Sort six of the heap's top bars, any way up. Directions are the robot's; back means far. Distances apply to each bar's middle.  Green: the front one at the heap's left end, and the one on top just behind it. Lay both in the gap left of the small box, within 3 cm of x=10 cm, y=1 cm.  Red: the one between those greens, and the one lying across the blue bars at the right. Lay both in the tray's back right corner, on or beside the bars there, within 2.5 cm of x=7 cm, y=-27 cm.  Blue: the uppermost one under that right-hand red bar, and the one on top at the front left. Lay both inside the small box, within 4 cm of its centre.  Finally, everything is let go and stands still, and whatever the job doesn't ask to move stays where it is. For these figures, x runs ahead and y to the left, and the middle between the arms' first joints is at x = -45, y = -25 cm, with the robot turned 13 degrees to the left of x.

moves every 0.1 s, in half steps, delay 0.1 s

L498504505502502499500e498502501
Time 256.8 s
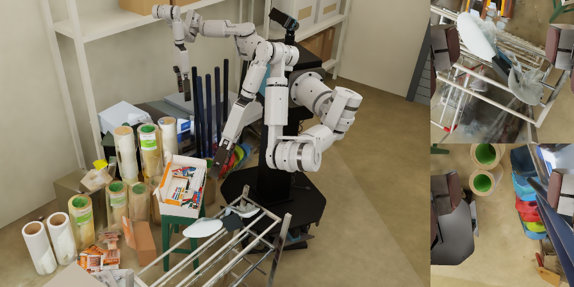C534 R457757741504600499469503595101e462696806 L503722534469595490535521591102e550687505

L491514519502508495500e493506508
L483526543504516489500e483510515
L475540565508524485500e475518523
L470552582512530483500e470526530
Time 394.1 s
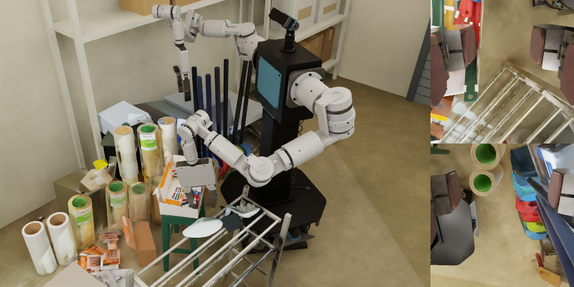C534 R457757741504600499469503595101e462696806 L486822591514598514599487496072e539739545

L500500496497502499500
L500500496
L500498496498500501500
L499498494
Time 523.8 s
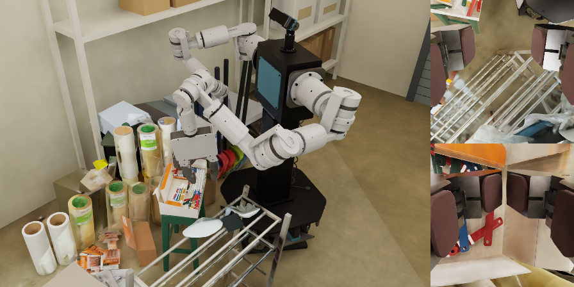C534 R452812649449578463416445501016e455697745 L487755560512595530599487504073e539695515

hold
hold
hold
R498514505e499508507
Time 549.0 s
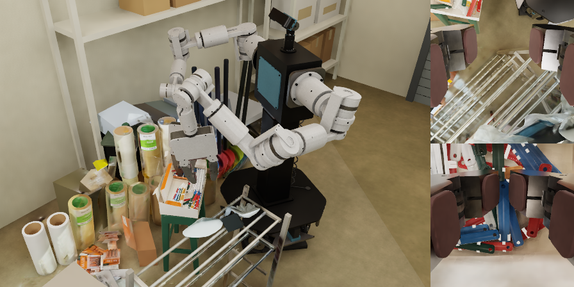C534 R460824651495599485402497518023e455698747 L487755560512595530599487504071e539695515

hold
hold
hold
hold
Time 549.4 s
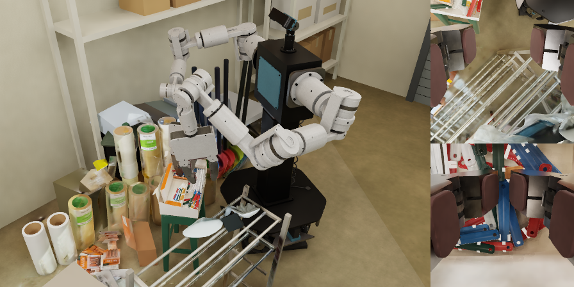C534 R460824651495599485402497518024e455698747 L487755560512595530599487504072e539695515

hold
hold
L500500500500500500505
hold
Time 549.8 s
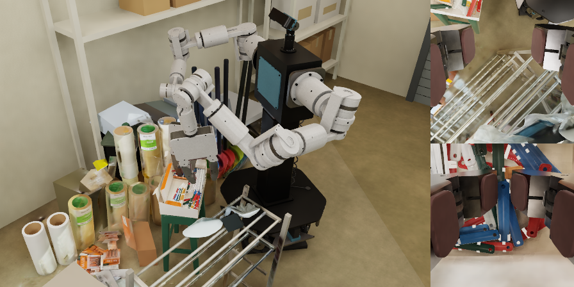C534 R460824651495599485402497518024e455698747 L487755560512595530599487504073e539695515

hold
hold
hold
hold
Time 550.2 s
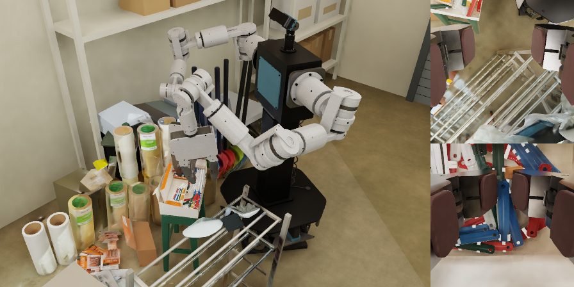C534 R460824651495599485402497518024e455698747 L487755560512595530599487504071e539695515

hold
hold
hold
hold
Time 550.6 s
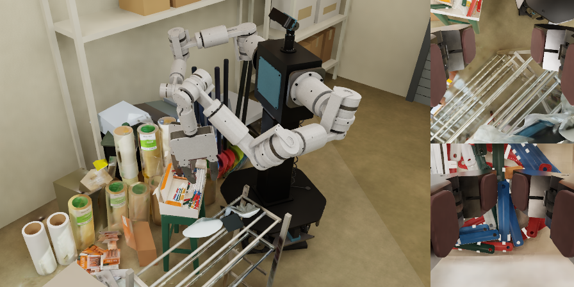C534 R460824651495599485402497518024e455698747 L487755560512595530599487504070e539695515

hold
hold
hold
hold
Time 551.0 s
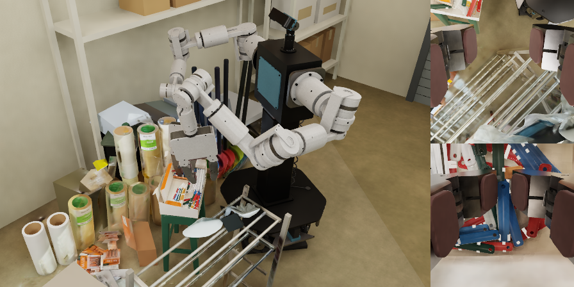C534 R460824651495599485402497518023e455698747 L487755560512595530599487504070e539695515

hold
hold
hold
hold
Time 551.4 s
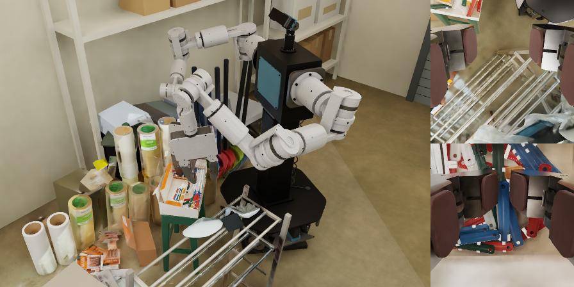C534 R460824651495599485402497518023e455698747 L487755560512595530599487504071e539695515

hold
hold
hold
hold
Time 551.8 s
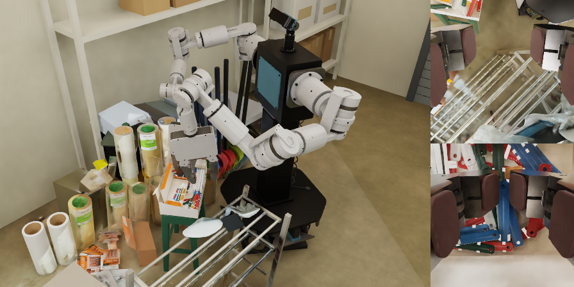C534 R460824651495599485402497518023e455698747 L487755560512595530599487504072e539695515

hold
hold
hold
hold
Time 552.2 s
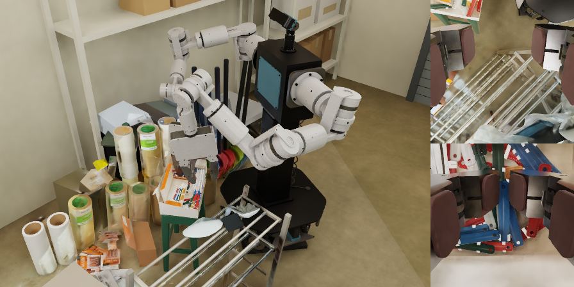C534 R460824651495599485402497518023e455698747 L487755560512595530599487504073e539695515

hold
hold
hold
hold
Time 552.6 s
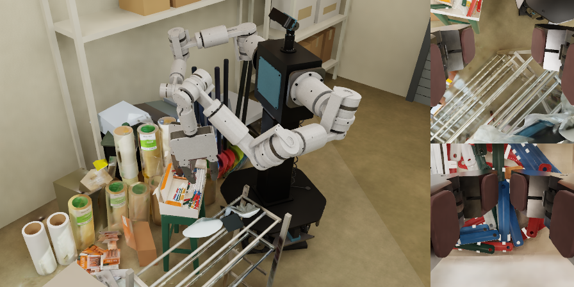C534 R460824651495599485402497518024e455698747 L487755560512595530599487504072e539695515

hold
hold
hold
hold
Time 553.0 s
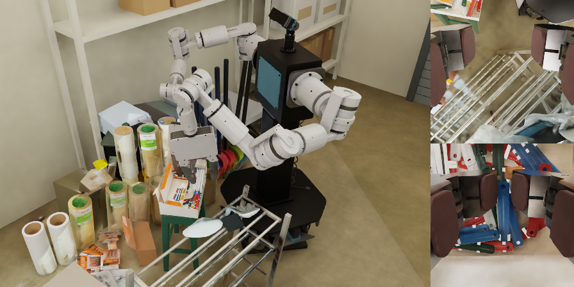C534 R460824651495599485402497518025e455698747 L487755560512595530599487504070e539695515

hold
R500502500500500500494
R498504501500500500494
hold
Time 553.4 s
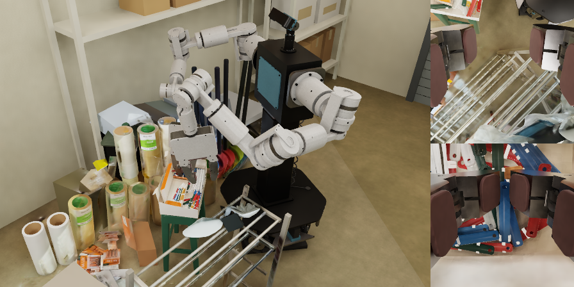C534 R460825651495599485402497518016e455698747 L487755560512595530599487504070e539695515

hold
hold
hold
hold
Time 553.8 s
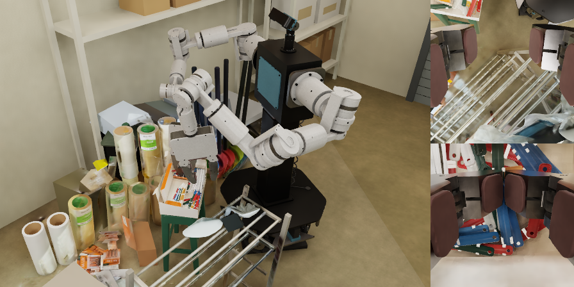C534 R460825651495599484402497518015e455698747 L487755560512595530599487504070e539695515

hold
hold
hold
hold
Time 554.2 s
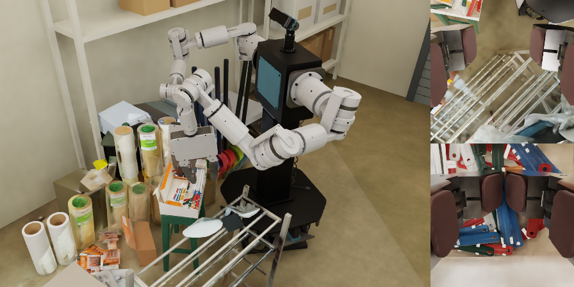C534 R460825651495599484402497518016e455698747 L487755560512595530599487504072e539695515

hold
hold
hold
hold
